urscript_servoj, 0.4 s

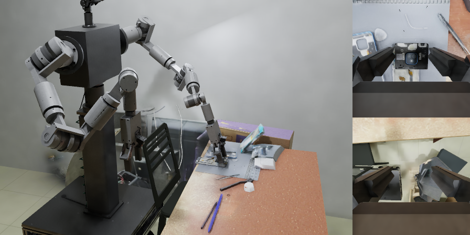R joints 130 -51 -81 -100 53 139 27, 397 -473 263, 1 2 -100, 2 -100 -2, 74. L joints 28 90 -10 -47 -47 63 -73, 606 133 42, 34 1 -94, 2 -100 0, 69. Camera 985 -1612 919, -32 88 -34, 94 34 0
servoj([2.2640, -0.8933, -1.4152, -1.7474, 0.9232, 2.4294, 0.4688]) # right
rq_move(0) # right
servoj([0.4865, 1.5749, -0.1776, -0.8132, -0.8123, 1.1025, -1.2785]) # left
rq_move(19) # left

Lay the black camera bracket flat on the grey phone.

servoj([0.5027, 1.5586, -0.1781, -0.8221, -0.8012, 1.0907, -1.2836]) # left
rq_move(27) # left
